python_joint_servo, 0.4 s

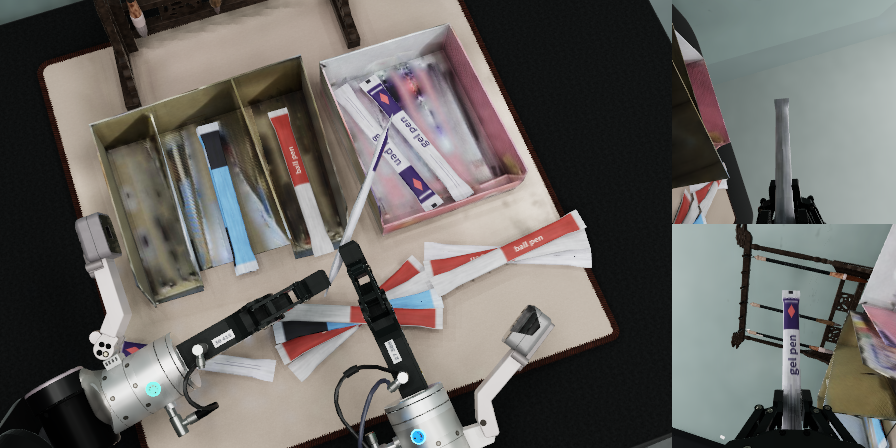R joints -3 17 -51 -96 94 -47 15, 430 -39 147, 97 15 18, 21 -15 -97, 17. L joints -48 38 89 -69 -116 22 -55, 415 -1 138, 21 -97 15, -25 9 96, 27. Camera 179 49 1000, 31 -9 -95, -28 -96 0
right.servo_j([-0.049, 0.304, -0.886, -1.682, 1.632, -0.816, 0.258])
right.gripper.move(0.017)
left.servo_j([-0.838, 0.666, 1.548, -1.210, -2.024, 0.382, -0.959])
left.gripper.move(0.027)

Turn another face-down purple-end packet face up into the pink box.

right.gripper.move(0.013)
left.servo_j([-0.862, 0.702, 1.549, -1.237, -1.974, 0.356, -0.937])
left.gripper.move(0.028)
